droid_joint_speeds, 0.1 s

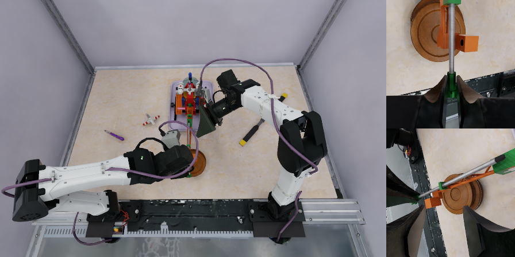R joints 25 105 83 -51 -57 -18, 263 -28 164, -22 83 -52, 69 -24 -68, 54. L joints -71 72 52 -38 -22 -71, 131 24 126, 50 -35 -79, 0 -92 40, 12. Camera -114 -18 855, 49 2 -87, 0 -100 -2

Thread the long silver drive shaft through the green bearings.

[0.00, 0.00, 0.00, 0.00, 0.00, 0.00, 0.39, 0.12, 0.04, 0.03, 0.05, 0.07, 0.11, 1.00]
